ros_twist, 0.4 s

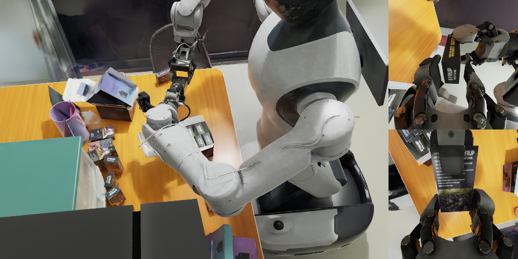R 330 -195 203, 16 50 -85, 96 -29 1, 55. L 344 -139 225, -27 -88 -39, -7 -38 92, 37. Camera 353 634 1155, -4 -54 -84, -99 10 -1

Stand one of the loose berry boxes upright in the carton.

right_twist: {linear: {x: 0.000, y: -0.001, z: 0.001}, angular: {x: 0.00, y: 0.00, z: -0.03}}
right_gripper: {position: 0.082}
left_twist: {linear: {x: 0.002, y: -0.001, z: -0.004}, angular: {x: 0.00, y: 0.00, z: 0.00}}
left_gripper: {position: 0.000}
